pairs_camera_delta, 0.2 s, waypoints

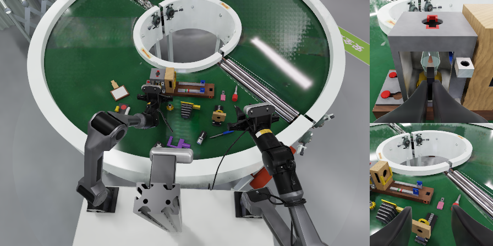R 200 -47 740, -19 -64 75, 98 -19 9, 42. L -131 -165 1057, 6 -71 70, 100 5 -2, 7. Camera 921, 1 -47 -88

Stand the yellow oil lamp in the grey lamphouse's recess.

R: position x=-1 y=+0 z=+0 rotation rx=-0.2 ry=+0.6 rz=-0.5 grip=+1 | L: position x=-2 y=-7 z=+4 rotation rx=+0.0 ry=+0.5 rz=+0.8 grip=-7
